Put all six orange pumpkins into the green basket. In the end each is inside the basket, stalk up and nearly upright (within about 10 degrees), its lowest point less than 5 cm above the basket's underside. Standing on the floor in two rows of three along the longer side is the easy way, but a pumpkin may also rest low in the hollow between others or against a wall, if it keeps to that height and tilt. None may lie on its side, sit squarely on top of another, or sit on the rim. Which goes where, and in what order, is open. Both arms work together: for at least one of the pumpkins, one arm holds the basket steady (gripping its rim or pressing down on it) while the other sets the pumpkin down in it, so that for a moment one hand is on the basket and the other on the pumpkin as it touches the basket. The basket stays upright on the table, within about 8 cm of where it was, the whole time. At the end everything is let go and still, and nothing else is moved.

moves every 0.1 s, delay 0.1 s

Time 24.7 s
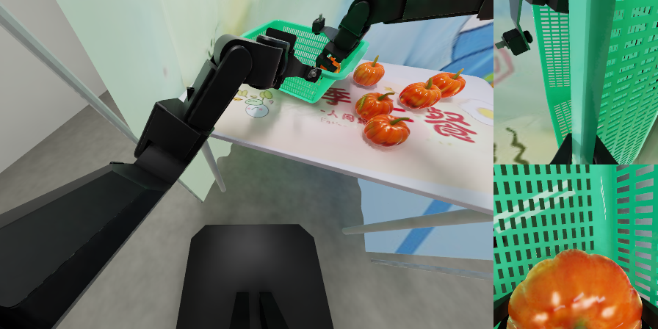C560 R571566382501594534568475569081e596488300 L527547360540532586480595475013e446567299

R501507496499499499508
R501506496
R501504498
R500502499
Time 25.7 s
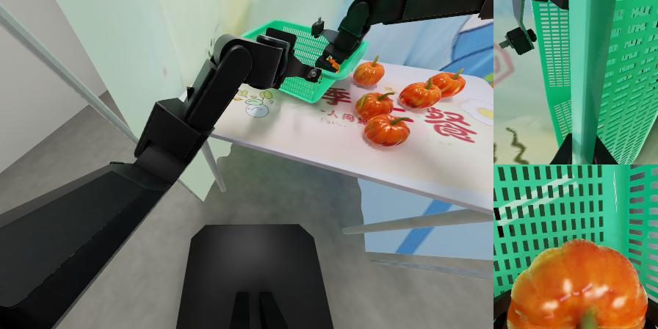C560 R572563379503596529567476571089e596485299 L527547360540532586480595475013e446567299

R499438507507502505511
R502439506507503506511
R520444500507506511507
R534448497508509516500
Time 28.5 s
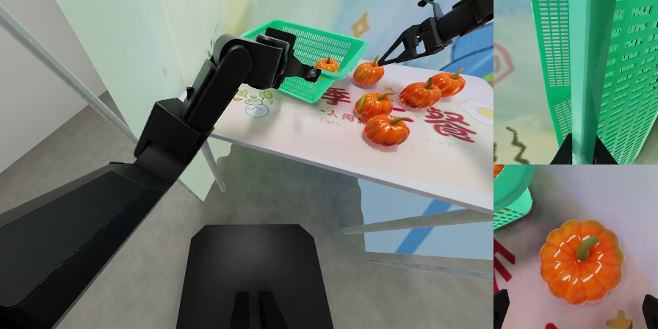C560 R611554370466585541588513546099e627492277 L527547361539532586479595475013e446567299

R511493503502503501500
R511493502502503501500
R511493503502503501500
R508496501e500497499
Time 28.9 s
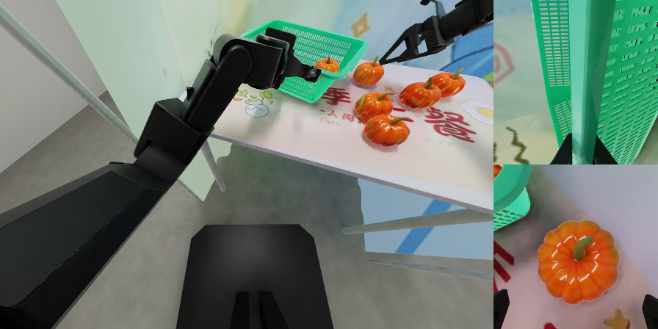C560 R612553370466584542588513545099e627492277 L527547361539532586479595475013e446567299

R505497501
R503500499
R500496501
R500496501
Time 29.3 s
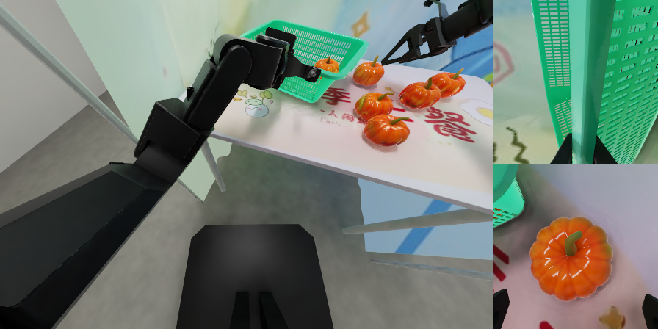C560 R613553370466584542589514544099e627492277 L527547361539532586479595475013e446567299

R499498501
hold
hold
hold
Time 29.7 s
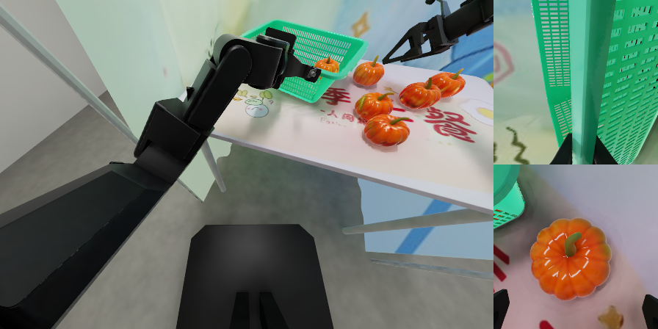C560 R614553370466584542589514544099e627492277 L527547361539532586479595475013e446567299

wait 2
R494511503501500501500
R488522505502500502500
R485530506500500502500
R483534506
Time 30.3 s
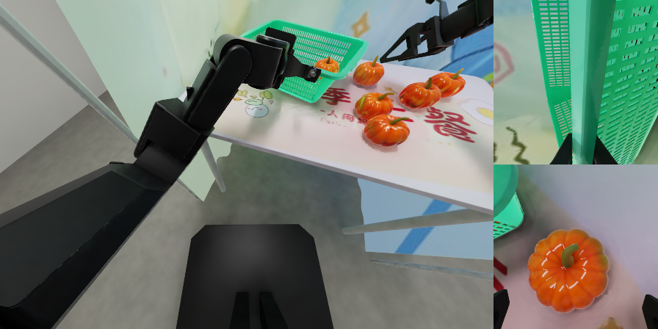C560 R612556373464581547589515542099e627493278 L527547361539532586479595475013e446567299

R483527508
R486520509
R493519508
R494519508
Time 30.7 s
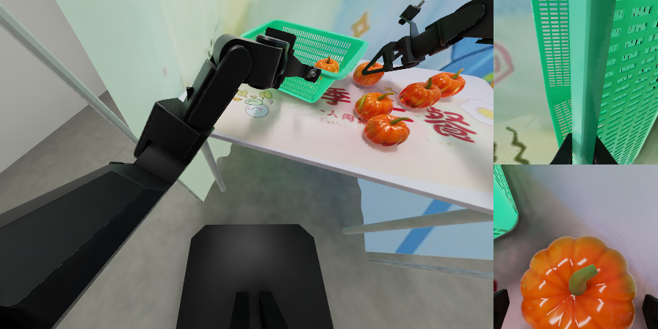C560 R607564376464581546589515543099e623496283 L527547361539532586479595475013e446567299

R494513505e490502511
R495507502e493498507
R498505499499499499495
R498499501501500500495
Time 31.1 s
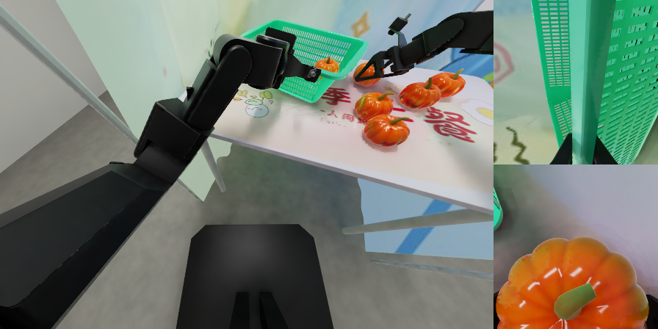C560 R607569377464582544589516543098e621498286 L527547361539532586479595475013e446567299

R498500501501500500490
R498500499500499500490
R498501499500499500490
R498501500500500500490
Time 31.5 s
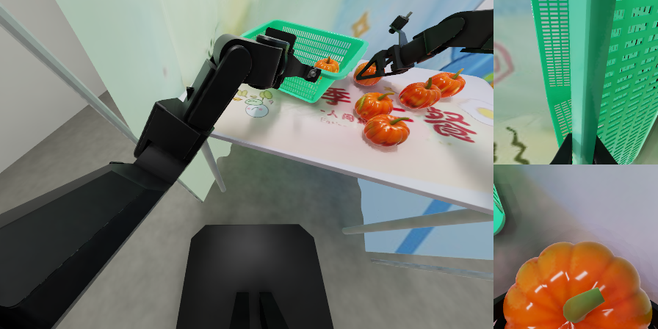C560 R606568377464582545589516543085e621498286 L527547361539532586479595475013e446567299

R499501499500500500490
R499500499500499500490
R500500500500500500495
R501500501500501500495
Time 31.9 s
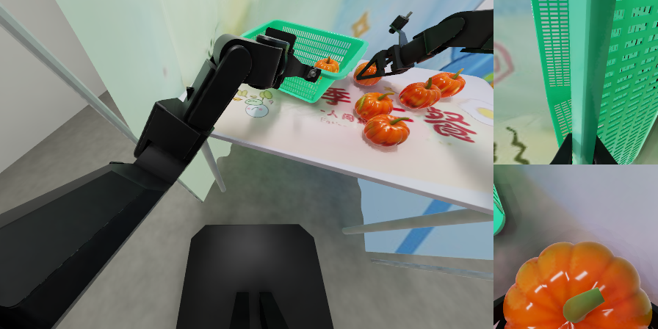C560 R606568377464581545589516543083e621497286 L527547361539532586479595475013e446567299

R501488498500500500495
R503475496500500500505
R503456495502500501500
R505449492503500502500
